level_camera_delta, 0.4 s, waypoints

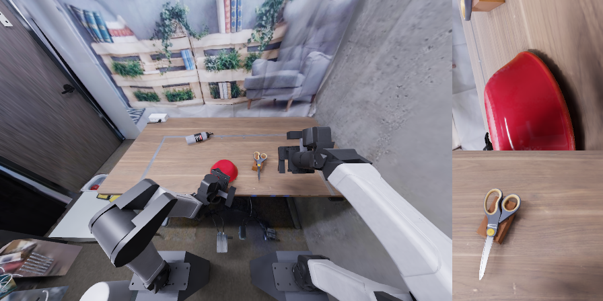R 257 454 308, 0 77 64, 100 0 0, 74. L -64 598 376, 38 48 79, -23 88 -43, 73. Camera 642, -1 73 68, 100 2 0

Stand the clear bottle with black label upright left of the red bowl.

L495432492504497495501
